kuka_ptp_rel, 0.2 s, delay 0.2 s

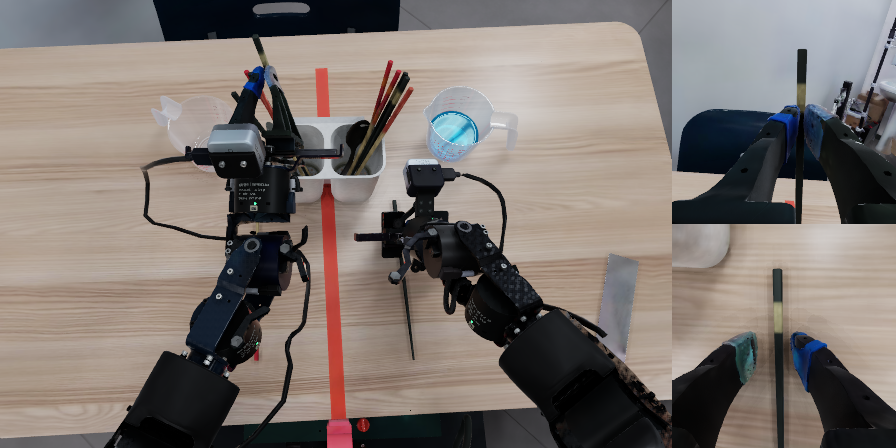R joints 27 21 -48 58 55 -19 -37, 346 -101 17, 40 16 -90, 3 -99 -16, 21. L joints -20 -4 32 66 -27 18 -30, 447 62 273, 96 -6 26, -11 -98 17, 5. Camera 140 7 754, 28 -2 -96, -5 -100 1

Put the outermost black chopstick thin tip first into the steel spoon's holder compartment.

R: PTP_REL {A1 0.12, A2 -0.29, A3 -0.01, A4 -0.72, A5 0.00, A6 0.31, A7 0.38}
R: GRIP(18.6)
L: PTP_REL {A1 -1.85, A2 3.08, A3 0.01, A4 -11.52, A5 -0.96, A6 -3.82, A7 -8.25}
L: GRIP(0.0)
